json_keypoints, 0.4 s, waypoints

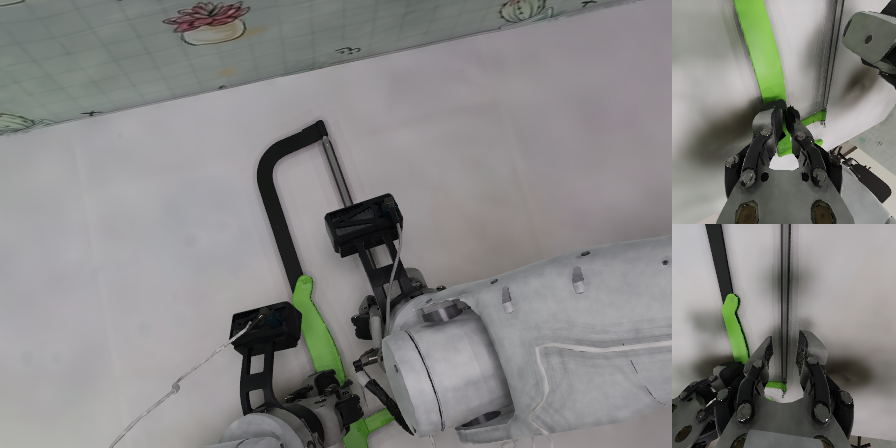R 389 19 44, 32 4 -95, -1 -100 -4, 32. L 312 101 20, 12 -46 -88, -13 -89 44, 0. Camera 355 95 786, 17 -7 -98, -35 -94 0
{"right": {"points": [350.5, 14.3, 157.3, 389.7, 44.7, 44.9, 389.0, -7.4, 42.7]}, "left": {"points": [298.1, 155.1, 126.1, 310.7, 91.6, 24.5, 313.2, 109.4, 15.7]}}

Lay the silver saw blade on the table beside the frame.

{"right": {"points": [361.5, 15.9, 151.9, 402.3, 45.7, 40.0, 401.7, -6.5, 38.1]}, "left": {"points": [291.9, 159.2, 115.7, 302.0, 97.6, 12.8, 304.2, 115.5, 4.2]}}
